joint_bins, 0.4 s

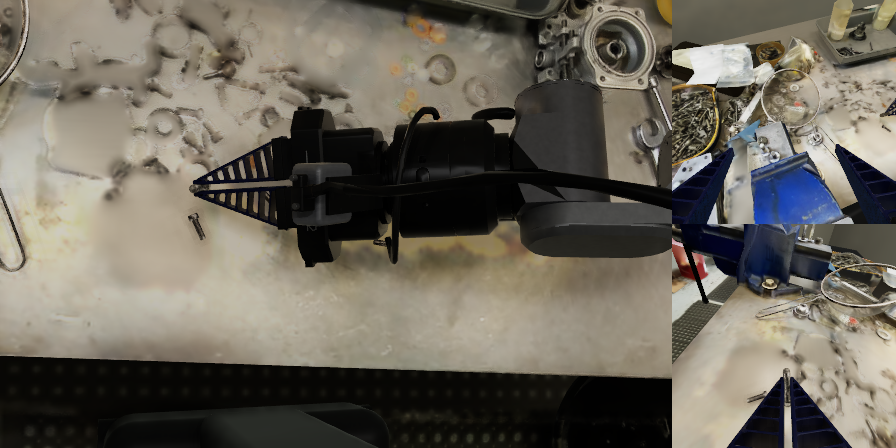R joints -66 -47 86 -113 111 -9 65, 265 131 53, 0 91 -41, 98 9 19, 8. L joints 65 49 69 -130 125 52 137, 242 422 228, 76 -30 -58, -38 -93 -2, 103. Camera 156 199 716, 11 -26 -96, -3 -97 26

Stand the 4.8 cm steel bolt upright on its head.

122 137 143 141 114 154 124 0 128 128 128 128 128 128 128 255
